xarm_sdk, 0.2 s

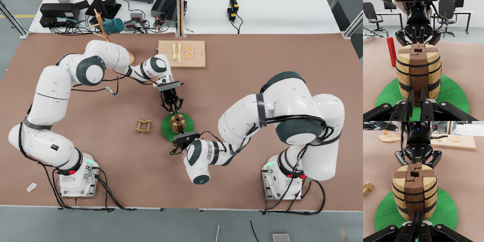R 173 -13 69, 82 24 -52, 29 -96 1, 3. L 280 26 61, -89 -27 -37, -29 96 0, 14. Camera -281 -27 1123, 44 2 -90, 2 -100 -1
right.set_servo_cartesian([172.8, -12.7, 69.2, 179.1, -58.4, 17.3])
right.set_gripper_position(32)
left.set_servo_cartesian([280.5, 25.9, 61.3, 179.8, -68.3, -162.9])
left.set_gripper_position(137)

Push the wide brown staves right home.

right.set_servo_cartesian([175.7, -6.1, 64.9, 179.7, -57.9, 17.4])
right.set_gripper_position(35)
left.set_servo_cartesian([280.1, 25.6, 61.5, 179.8, -68.3, -162.8])
left.set_gripper_position(35)
